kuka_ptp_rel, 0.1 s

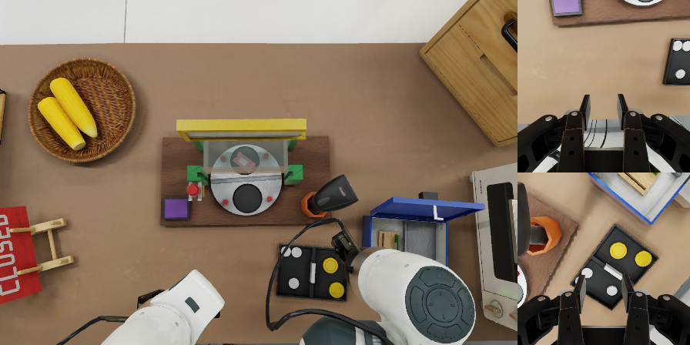R joints -48 -46 62 -130 41 100 57, 392 -158 181, -1 2 -100, -86 -52 0, 42. L joints 6 -36 -37 -136 -20 108 -14, 342 151 223, 5 2 -100, -7 -100 -2, 35. Camera 484 11 870, 13 1 -99, -1 -100 -1

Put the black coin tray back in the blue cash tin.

R: PTP_REL {A1 0.60, A2 0.11, A3 0.23, A4 -0.50, A5 -0.07, A6 0.72, A7 -1.35}
R: GRIP(36.1)
L: PTP_REL {A1 0.19, A2 -0.56, A3 1.18, A4 0.24, A5 0.36, A6 -1.04, A7 0.98}
L: GRIP(35.1)
